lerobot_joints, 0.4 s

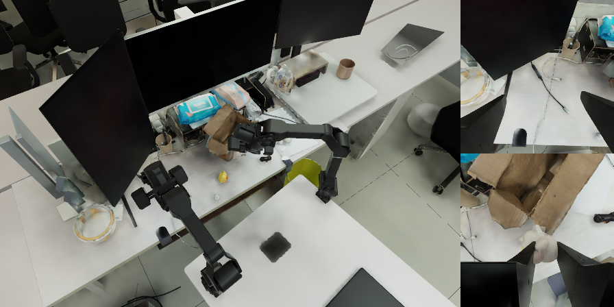R joints 44 94 88 -61 21 76, 318 -87 207, 51 0 -86, -52 -80 -31, 19. L joints 0 72 80 -49 1 0, 352 298 300, 75 -3 -66, -2 -100 2, 85. Camera -224 422 1230, 45 -36 -82, -62 -78 0
{"right_j1.pos": 43.5, "right_j2.pos": 94.3, "right_j3.pos": 88.2, "right_j4.pos": -60.5, "right_j5.pos": 20.9, "right_j6.pos": 76.3, "right_grip.pos": 22, "left_j1.pos": -0.4, "left_j2.pos": 71.8, "left_j3.pos": 79.9, "left_j4.pos": -49.3, "left_j5.pos": 1.1, "left_j6.pos": -0.1, "left_grip.pos": 99}

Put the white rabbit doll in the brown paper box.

{"right_j1.pos": 37.0, "right_j2.pos": 98.3, "right_j3.pos": 97.9, "right_j4.pos": -61.8, "right_j5.pos": 18.5, "right_j6.pos": 60.4, "right_grip.pos": 14, "left_j1.pos": -0.4, "left_j2.pos": 71.8, "left_j3.pos": 79.9, "left_j4.pos": -49.3, "left_j5.pos": 1.1, "left_j6.pos": -0.1, "left_grip.pos": 99}
